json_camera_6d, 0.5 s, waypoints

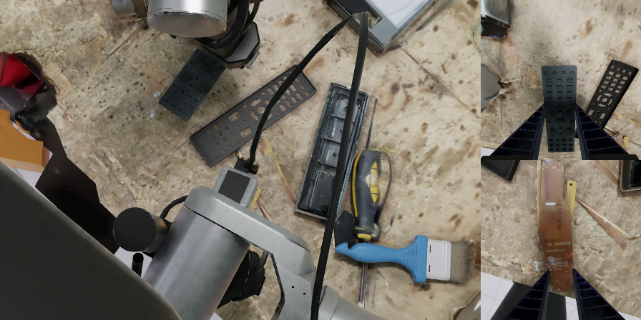R -29 129 845, 4 9 100, 93 35 -7, 33. L -31 -136 851, 6 9 99, 82 56 -10, 41. Camera 867, 0 -18 -98
{"right": {"position": [-0.029, 0.129, 0.845], "rotation": [0.355, -0.932, 0.071, 0.934, 0.350, -0.067], "gripper": 0.033}, "left": {"position": [-0.031, -0.136, 0.851], "rotation": [0.564, -0.825, 0.040, 0.824, 0.558, -0.104], "gripper": 0.041}}

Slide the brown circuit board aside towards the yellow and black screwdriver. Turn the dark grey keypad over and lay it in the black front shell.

{"right": {"position": [-0.029, 0.129, 0.845], "rotation": [0.355, -0.932, 0.071, 0.934, 0.350, -0.067], "gripper": 0.025}, "left": {"position": [-0.029, -0.138, 0.850], "rotation": [0.564, -0.825, 0.033, 0.823, 0.558, -0.104], "gripper": 0.036}}
